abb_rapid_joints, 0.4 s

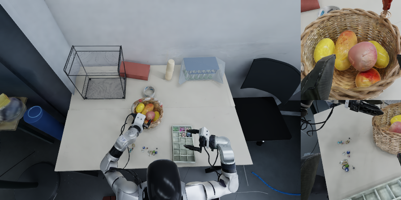R joints -18 -67 -27 -14 59 54 72, 241 -151 230, 27 92 -29, 91 -34 -24, 82. L joints -57 45 -22 -10 -70 54 20, 398 58 161, 79 -43 -44, -49 -87 -2, 63. Camera 23 56 1056, 48 -3 -88, -4 -100 1
T_ROB_R: MoveAbsJ [-18.2,-67.2,-27.2,-14.0,58.7,54.0,72.3], vmax, fine, tool0;
T_ROB_R: g_MoveTo 81.6;
T_ROB_L: MoveAbsJ [-56.6,44.6,-21.9,-10.1,-69.5,53.6,19.5], vmax, fine, tool0;
T_ROB_L: g_MoveTo 63.0;

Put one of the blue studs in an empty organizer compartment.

T_ROB_R: MoveAbsJ [-28.8,-66.7,-6.6,-17.8,53.9,48.5,66.5], vmax, fine, tool0;
T_ROB_L: MoveAbsJ [-41.2,62.0,-11.3,-18.5,-72.1,49.4,2.8], vmax, fine, tool0;
T_ROB_L: g_MoveTo 63.9;
